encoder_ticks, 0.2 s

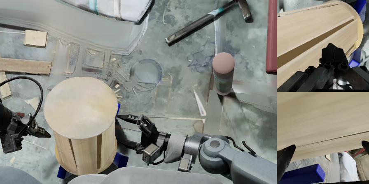R joints -54 47 -43 95 -40 24 12, 218 105 234, 19 97 -17, 60 2 80, 101. L joints 109 41 -3 -114 46 -23 -32, 172 286 300, -16 -60 -78, -26 79 -55, 0. Camera 106 31 1441, 18 2 -98, 10 -99 0
1431,2577,1561,3133,1589,2323,2188,101,3286,2518,2018,754,2568,1782,1684,0

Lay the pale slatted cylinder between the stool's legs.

1429,2582,1556,3146,1591,2320,2178,100,3287,2514,2007,752,2563,1776,1678,0
